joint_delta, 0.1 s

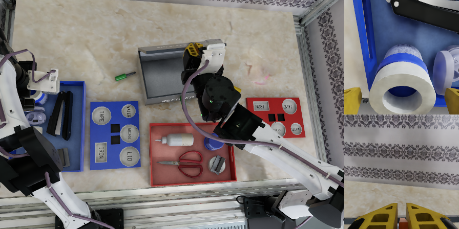R joints 47 106 85 8 38 8, 448 22 297, 98 13 -17, 13 -99 0, 7. L joints 26 127 113 -75 0 112, 400 474 82, 0 1 -100, -100 -1 0, 80. Camera 153 202 860, 20 -19 -96, -5 -98 19

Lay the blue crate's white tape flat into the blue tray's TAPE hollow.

R462570576605470431496 L500500501500501500500
